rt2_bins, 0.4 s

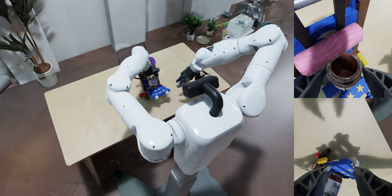R 414 -181 162, 23 44 -87, -81 58 8, 36. L 542 -65 138, 10 -39 -92, -46 -84 30, 55. Camera -277 364 1099, 56 -27 -78, -43 -90 0

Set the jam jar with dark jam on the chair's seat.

0 128 128 128 128 128 128 138 128 127 128 128 127 128 28
